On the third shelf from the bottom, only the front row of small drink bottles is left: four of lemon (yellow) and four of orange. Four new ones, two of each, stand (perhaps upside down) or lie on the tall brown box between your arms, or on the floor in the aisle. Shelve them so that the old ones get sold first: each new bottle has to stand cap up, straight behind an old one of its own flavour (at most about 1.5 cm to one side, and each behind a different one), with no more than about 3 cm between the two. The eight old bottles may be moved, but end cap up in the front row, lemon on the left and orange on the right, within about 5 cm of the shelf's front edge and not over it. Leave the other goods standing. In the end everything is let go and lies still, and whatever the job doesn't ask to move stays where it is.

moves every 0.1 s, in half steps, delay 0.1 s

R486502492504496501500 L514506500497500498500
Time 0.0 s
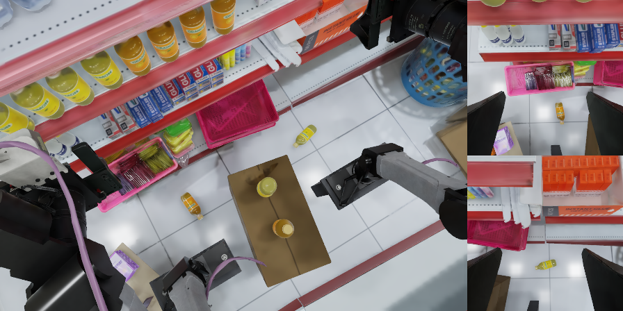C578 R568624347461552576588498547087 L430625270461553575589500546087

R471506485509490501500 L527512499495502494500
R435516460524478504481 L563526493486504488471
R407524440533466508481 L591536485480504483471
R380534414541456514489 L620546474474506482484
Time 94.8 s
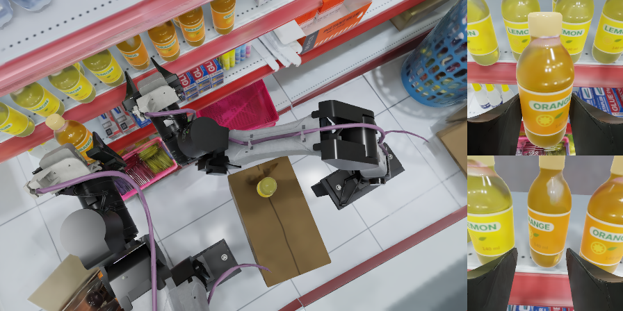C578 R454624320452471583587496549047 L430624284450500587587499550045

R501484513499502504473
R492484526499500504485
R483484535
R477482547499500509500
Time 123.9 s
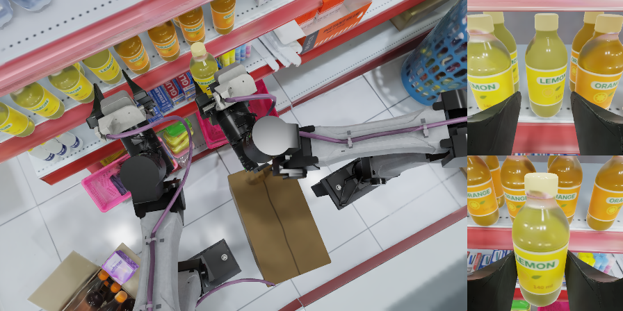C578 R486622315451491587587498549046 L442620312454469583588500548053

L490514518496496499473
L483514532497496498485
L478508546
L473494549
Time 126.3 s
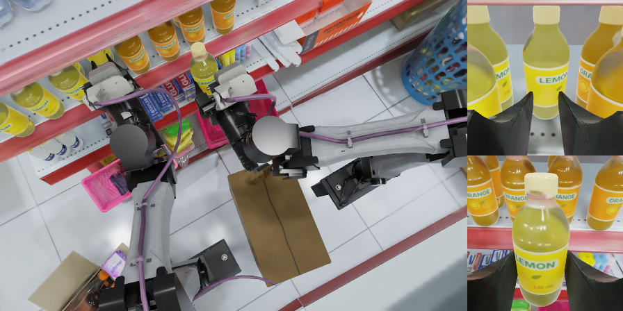C578 R485623315451492587587498549046 L439621318454470583587499548026

R435498471 L527508370491500499500
R406492454496494502490 L479514366484498499500
R394494443496492502490 L427518366475498494500
R398496443497490505490 L408520373472504488500
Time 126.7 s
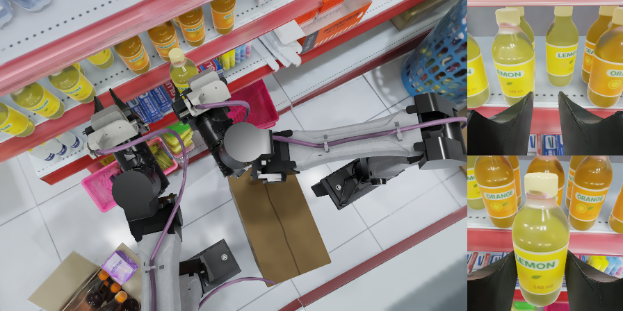C578 R472624310449493586586497551046 L435620298449478583585502552026

R427494459497494505490 L425516391474510482532
R452490471497496505490 L450500414481516482532
R477488481497498505490 L485484448491520489518
R491486489498500506490 L502484470495520494500
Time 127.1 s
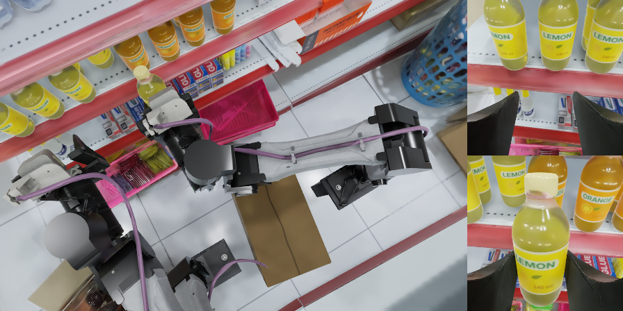C578 R462625305447494585585497553046 L418624279444497583583500556058

R497490491 L516492491498518496500
R497492491 L517496497498512499500
R497492491 L514498500500508500500
R497490491 L509498497
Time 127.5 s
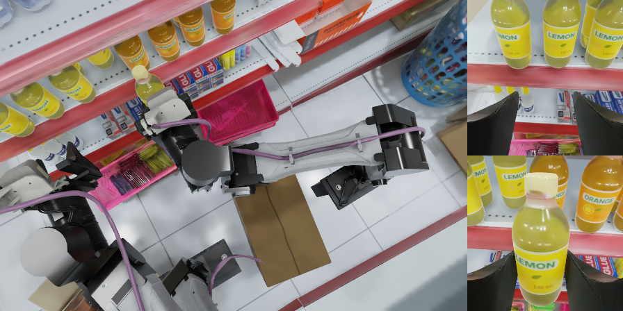C578 R462625305448494585585498552046 L419623278450499587587499550058

R497490493 L505498496
R498492496 L505498496
L503498495
L502500497
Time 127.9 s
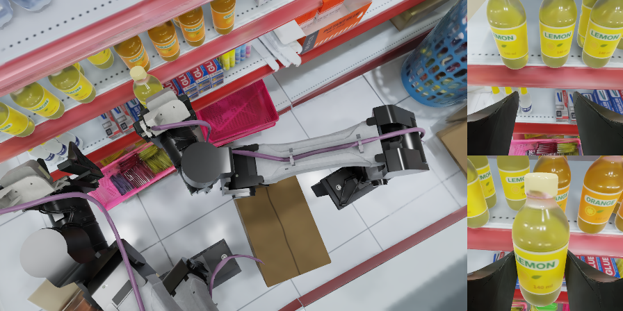C578 R461623305447493585585499553046 L420623278451499587587499549058

hold
L498504499
L498504499
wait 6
R488502496497500498490
R476502493493498495490
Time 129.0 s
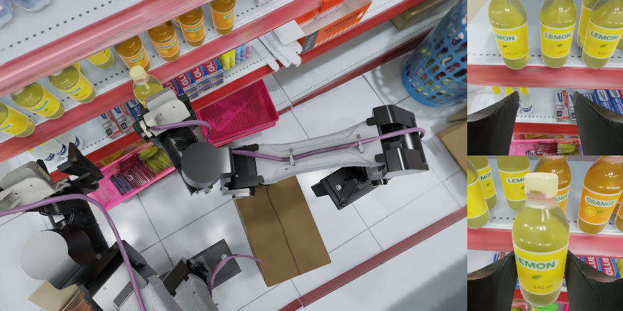C578 R460623304447495585585498553046 L420622278450498587587499550058

R445504496489498495490
R420504500483498496490
R415500524484500501490
R424496547484500509490
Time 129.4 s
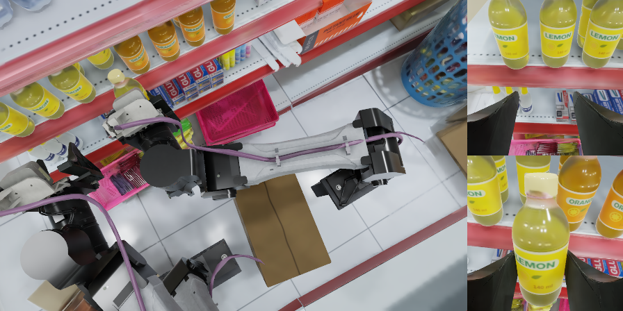C578 R449624302446503584584493554046 L420622278450498587587499550058

R444480566490502510490
R462464579495502511490
R475464570508502513490
R480472557519500515490
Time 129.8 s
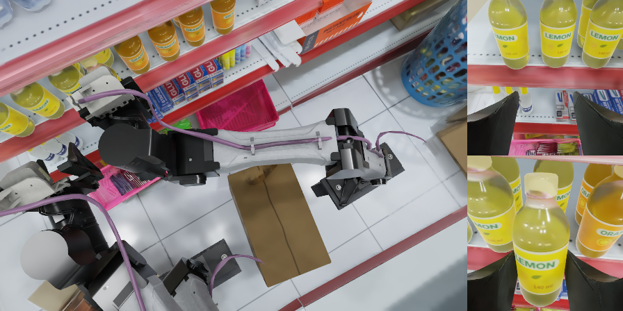C578 R440619312447499585584504553046 L420622278450498587587499550058

R487492542530500509490
R492514536536500501490
R498516535544502496490
R496518537548502497490
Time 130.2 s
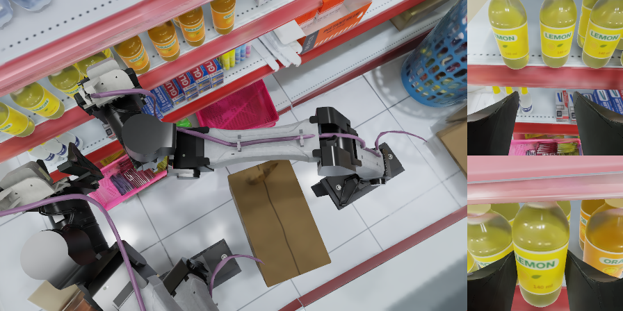C578 R438617315450477584584511553046 L420622278450498587587499550058

R496526534540502489490
R492534526531500480490
R490530518519498479490
R491528516514498483490
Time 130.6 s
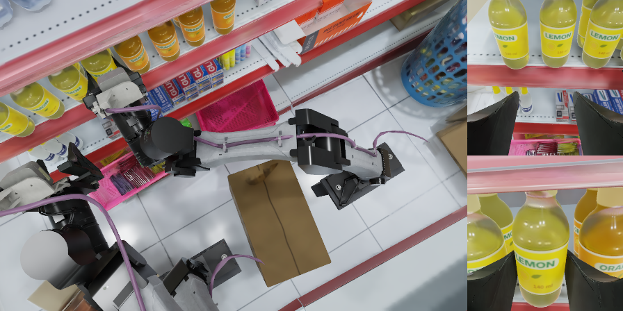C578 R438618317451468581585505553046 L420622278450498587587499550058

R493526517510498485490
R494524515509498487490
R495524518508498489490
R496524517508498489490
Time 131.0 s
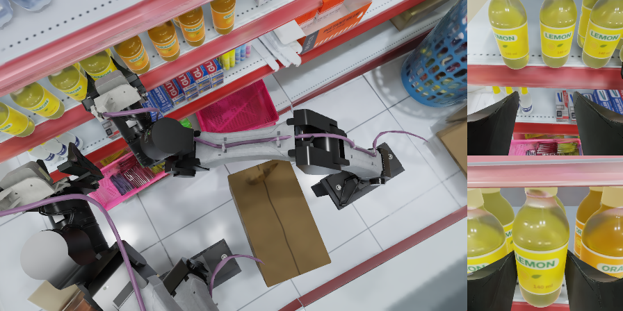C578 R438619317450467580585502553046 L420622278450498587587499550058

R497520515506498492490
R499510509503498495490
R499506502
R500506500
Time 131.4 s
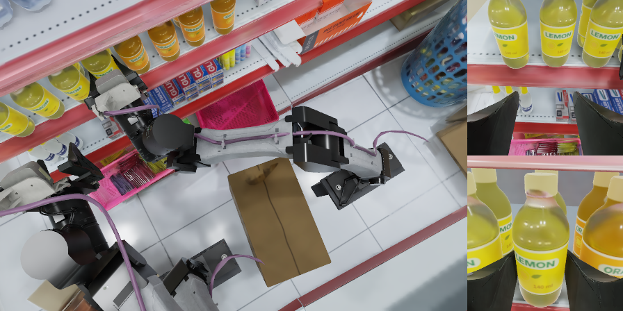C578 R437621319448466578584498555046 L420623278450499587587499550058

R502506501
R502506501
R502506501
R502506501
R502504501
R502504501
R502504501
R502504501
R502504501498502499514
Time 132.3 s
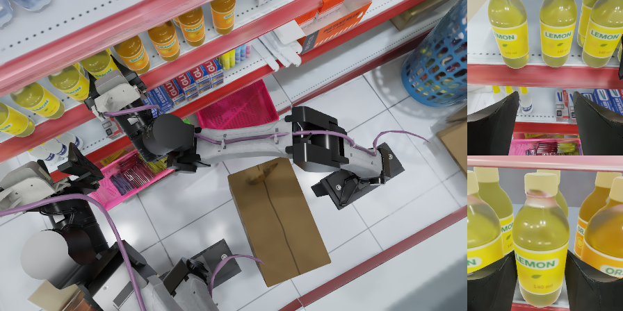C578 R437621319448466578584498555046 L420623278450499587587499550058

R502504501498502499510
R502504501498502499509
R503496500
R501494498
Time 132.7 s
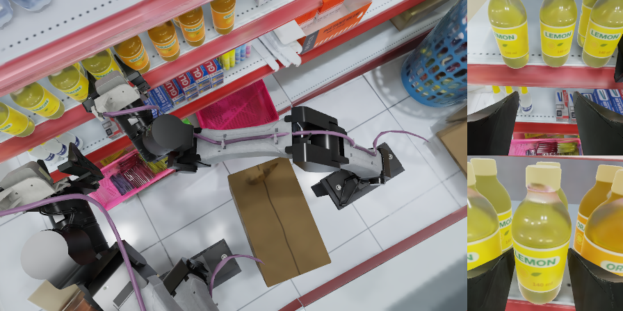C578 R437622320448468579584497554056 L420623278450499587587499550058

R501492498
R508492486
R516494474
R532492451
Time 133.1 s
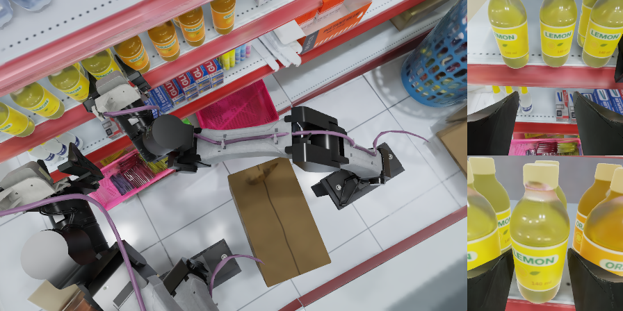C578 R438624320448468579584497553056 L420623278450499587587499550058

R546480430
R571466406496500499500
R588460395491500496500
R597460409486502495500
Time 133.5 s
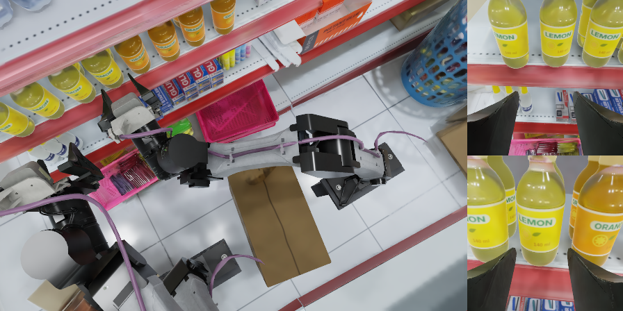C578 R446625307447471579584495555056 L420623278450499587587499550058

R598464429482504495500
R577476456483504496500
R554484472487504501500
R529492483491502503500
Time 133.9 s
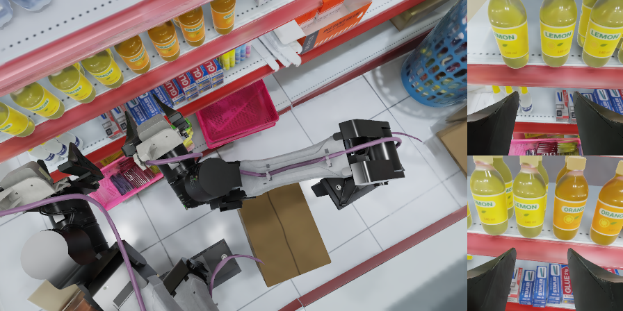C578 R459620298447479582584497553056 L420623278450499587587499550058

R515498486
R506494487
R505488486
R505486486
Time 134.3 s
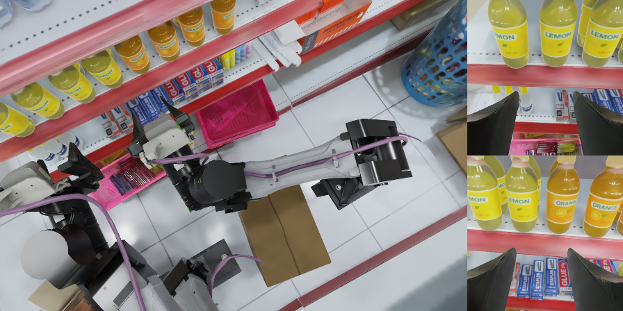C578 R460621298448481583585497552056 L420623278450499587587499550058

R505486486
R504486488
R502490494
hold
